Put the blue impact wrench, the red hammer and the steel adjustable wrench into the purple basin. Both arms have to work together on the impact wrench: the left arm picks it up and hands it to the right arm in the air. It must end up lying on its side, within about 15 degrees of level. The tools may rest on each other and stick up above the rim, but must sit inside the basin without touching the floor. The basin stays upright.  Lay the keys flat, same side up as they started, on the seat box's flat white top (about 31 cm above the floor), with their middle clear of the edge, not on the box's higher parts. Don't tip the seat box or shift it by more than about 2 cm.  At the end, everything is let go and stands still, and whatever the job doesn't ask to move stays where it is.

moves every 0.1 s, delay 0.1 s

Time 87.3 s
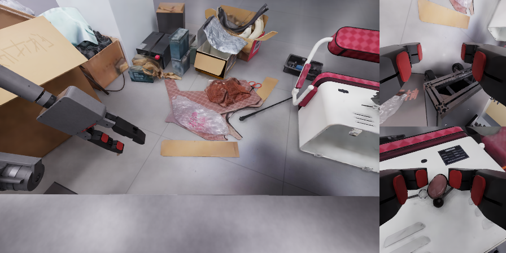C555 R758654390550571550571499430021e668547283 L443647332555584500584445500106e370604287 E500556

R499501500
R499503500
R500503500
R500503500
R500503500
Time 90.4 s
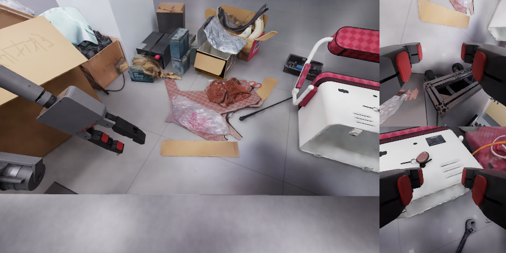C555 R745643344550569552573498432106e679540223 L443647332555584500584445500106e370604287 E500556

R480526439502498502500e468591423 Le498504505
R489534436 Le498504505
R495535438501499500500 Le498504505
R496541442 Le498504505
R498544445500498500500 Le498503505
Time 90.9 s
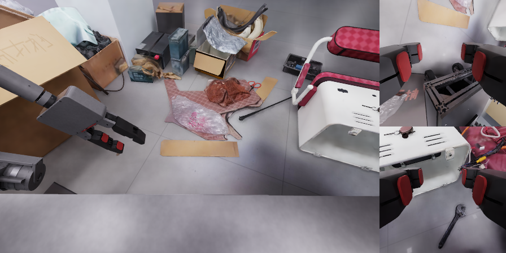C555 R740657312549568555575499434106e664575187 L443647332555584500584445500106e371604287 E500556

R500547450e467516469 Le498503505
R501551453501499501500e473513477 Le498503505
R502553458 Le498503505
R503554461501498500500 Le498503505
R503557465 Le498503505
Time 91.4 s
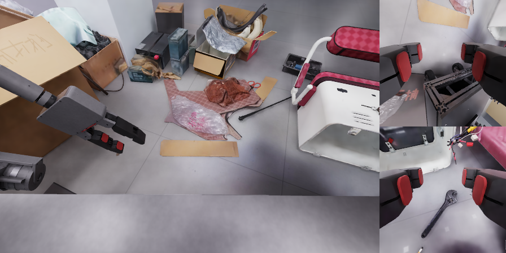C555 R742681287548567556577499436106e649581175 L443647332555584500584445500106e371604287 E500556

R503558469 Le498503505
R501554478 Le498503505
R501550485 Le497503505
R500537493 Le497503505
R499525499e499522507 Le498504505
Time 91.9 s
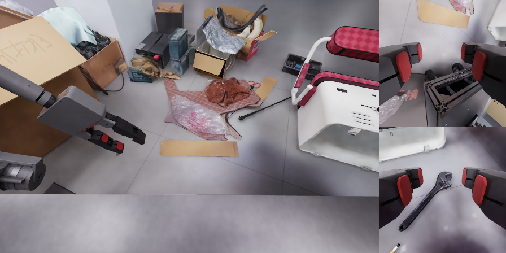C555 R744710272547568556577499437106e649589179 L443647332555584500584445500106e371604287 E500556

R499513502e498515501 Le498504505
R497504504e501506498 Le497503505
R498501502e502502496 Le498504505
R498501501e502502496 Le498504505
R498501501e502502496 Le498503505
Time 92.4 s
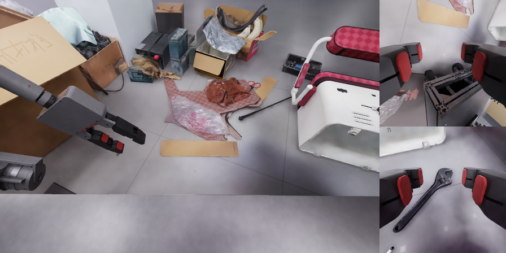C555 R744714273547567557578499437106e648593182 L443647332555584500584445500106e371604287 E500556

R499501501e502502496 Le497503505
Le498503505
Re502502496 Le498504505
Re502501496 Le498503505
Re502501496 Le498503505
R506503507
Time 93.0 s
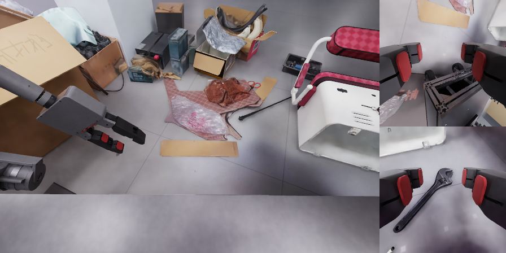C555 R744714273547567557578500437106e648593182 L443647332555584500584445500106e371604287 E500556

R513506515
R517519520501499500500
R518533521
R512530514
R504523509
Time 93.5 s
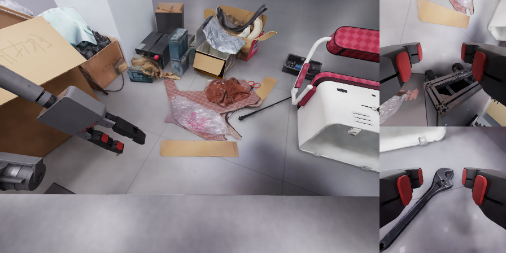C555 R750725279546568558578500438106e654600195 L443647332555584500584445500106e371604287 E500556

R500512504
R500503502
hold
hold
hold
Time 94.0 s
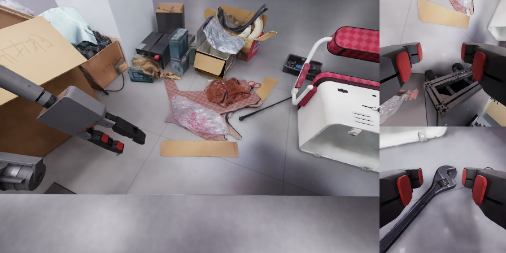C555 R751729281546567558578500438106e655604202 L443647332555584500584445500106e371604287 E500556

hold
R500502499
R501503500
R501503500
R501503500
R501503500
R501503500500499500500
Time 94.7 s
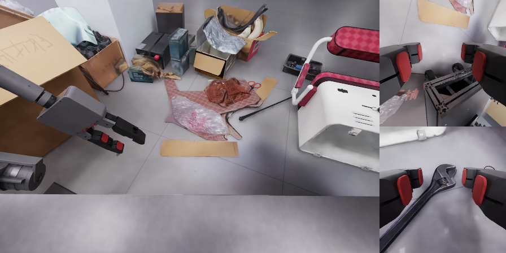C555 R751730280546567558578500437106e655605204 L443647332555584500584445500106e371604287 E500556

R501503500
R501503501
R501504500
R500503500
R500503500
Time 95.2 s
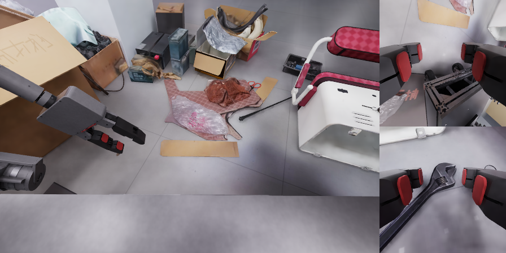C555 R752732280546567558579500438106e655607208 L443647332555584500584445500106e371604287 E500556

R500504500
R500504500
R500503501
R501502500
R500503500
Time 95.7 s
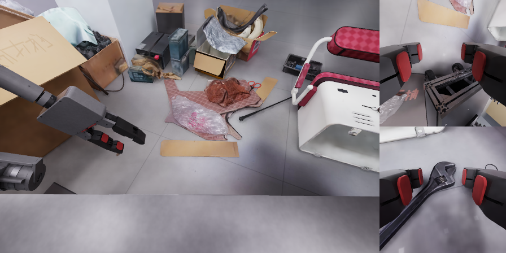C555 R752733280546567558579500438106e655609211 L443647332555584500584445500106e371604287 E500556

R500504500
R500503501
R500502502
R499503501
R500500500
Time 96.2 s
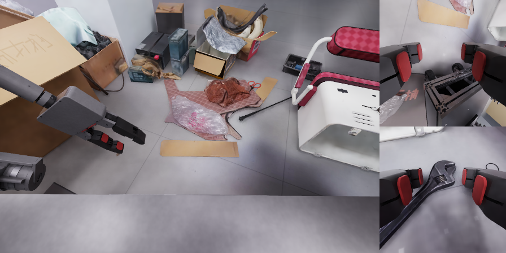C555 R753735280546567559579500438106e654610215 L443647332555584500584445500106e371604287 E500556

R500500500
R500501498
hold
hold
R500500499500500500460
R500500499500500500460
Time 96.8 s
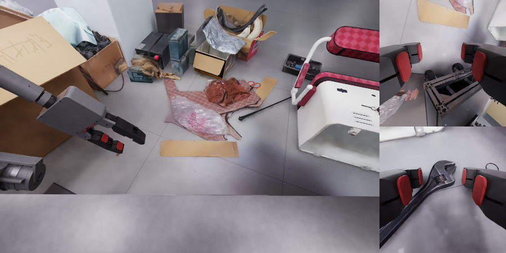C555 R752735281546567559579500438106e654611216 L443647332555584500584445500106e371604287 E500556

R499499499500500500460
R499499501500500500460
R500500499499500499460
R501500500500500499460
R501499500500500500460e500502506
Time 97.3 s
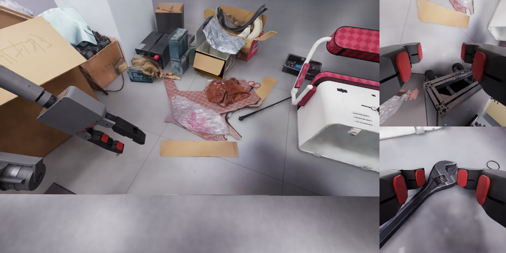C555 R751736280546567558578500438058e654610213 L443647332555584500584445500106e371604287 E500556

R499499501
Re499502502
Re498504504
R499499502
hold
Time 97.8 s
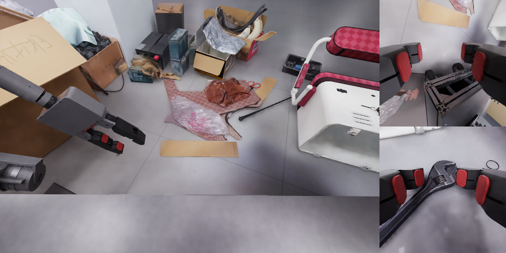C555 R751736280546567558579500438057e654610214 L443648332555584500584445500106e371604287 E500556

hold
R501494500e502494489
R501488501e505486477
R502483499
R502480497
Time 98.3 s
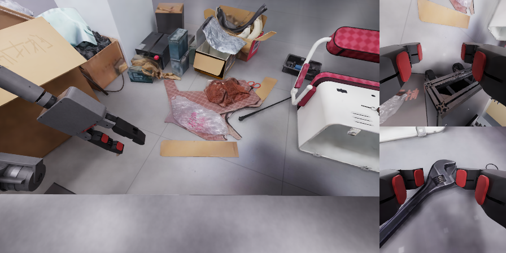C555 R751733281545567558579500439057e655607208 L443648332555584500584445500106e371604287 E500556

R501478497
R501478497
R500476495
R499474495
R499473493
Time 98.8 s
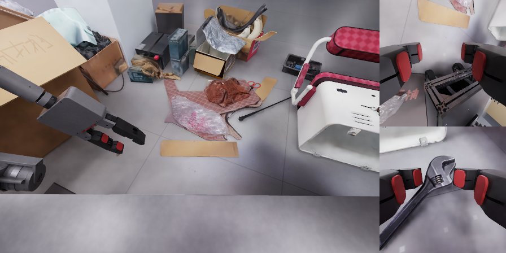C555 R750722279546568558579500438055e656597195 L443648332555584500584445500106e371604287 E500556

R498472492
R496470490
R495469489
R496475489
R497480491
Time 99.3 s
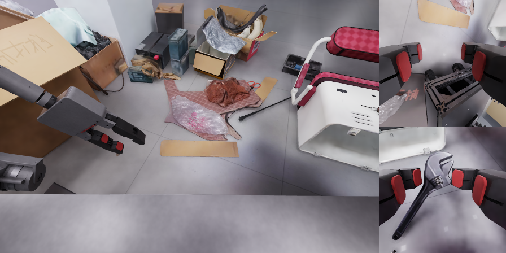C555 R748707275546568558579500438053e654587183 L443648332555584500584445500106e371604287 E500556

R499489495
R501495499
R503498499
R503498500
R503498500
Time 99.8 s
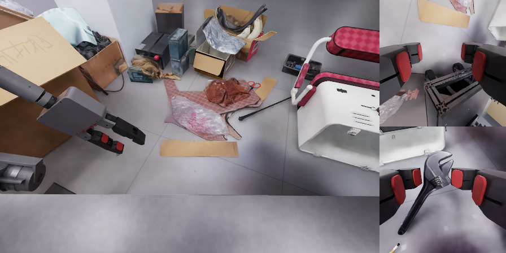C555 R746704273546568558578500438052e653583180 L443648332555584500584445500106e371604287 E500556

R503498500
R502498500
hold
hold
hold
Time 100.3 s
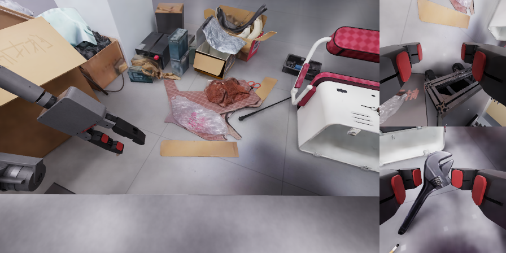C555 R747704273546568558578500438052e653584180 L443648332555584500584445500106e371604287 E500556

hold
R501507502
R502514503
R503520506500499500466
R505523506
R505524508
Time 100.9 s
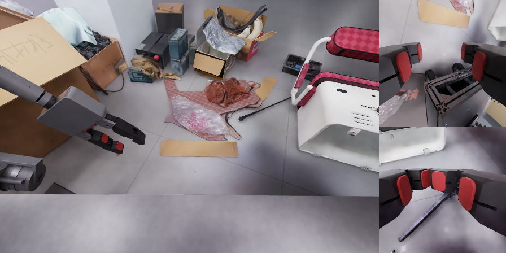C555 R748710275546567558579500438001e654587184 L443648332555584500584445500106e371604287 E500556

R500500500
R500500500
R501505500
R499504502
hold
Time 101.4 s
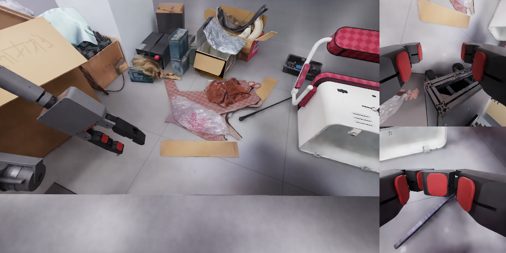C555 R749713277545567559579501438001e655591187 L443648332555584500584445500106e371604287 E500556

hold
hold
hold
hold
hold
